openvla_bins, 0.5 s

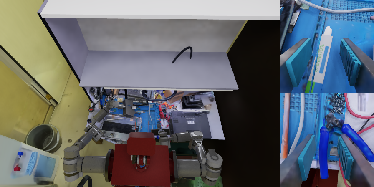R 148 307 1306, 0 15 99, 100 -5 1, 30. L -10 161 1417, 76 27 59, 10 85 -52, 36. Camera 1328, -1 -51 -86

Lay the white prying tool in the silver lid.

128 128 128 128 128 128 104 127 128 134 129 129 131 128
